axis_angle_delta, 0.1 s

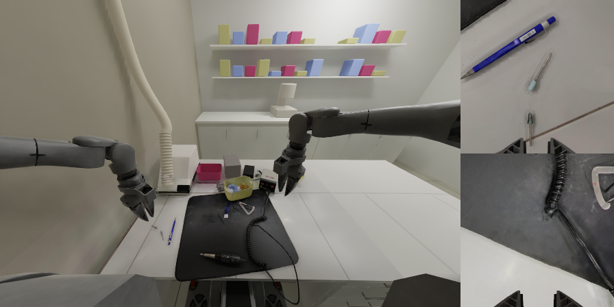R 325 -228 179, 0 0 -100, 85 53 0, 23. L 245 402 104, -2 1 -100, -91 42 2, 16. Base. Camera -118 26 646, 86 0 -50, 0 -100 0

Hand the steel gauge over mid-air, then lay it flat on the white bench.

right position: 0.0 0.0 0.0; rotation: 0.00 -0.59 0.81 0.1; gripper: 2.3
left position: 0.7 -0.4 1.1; rotation: -0.03 -0.07 -1.00 17.0; gripper: 1.7
base: 0.0 0.0 0.0
